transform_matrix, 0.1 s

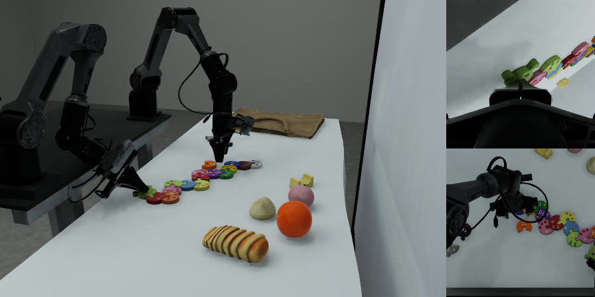R 186 -120 23, 76 22 -61, 21 80 56, 0. L 326 132 39, -2 1 -100, -8 100 1, 62. Camera 627 -930 459, -25 91 -34, 96 27 0
right matrix: -0.617 0.215 0.757 0.186 0.554 0.802 0.224 -0.120 -0.559 0.557 -0.614 0.023; gripper: 0.000
left matrix: -0.996 -0.081 -0.024 0.326 -0.082 0.997 0.012 0.132 0.023 0.014 -1.000 0.039; gripper: 0.062

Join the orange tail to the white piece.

right matrix: -0.631 0.233 0.740 0.183 0.546 0.811 0.210 -0.121 -0.551 0.537 -0.639 0.019
left matrix: -0.997 0.073 -0.004 0.292 0.073 0.997 0.006 0.119 0.005 0.005 -1.000 0.044
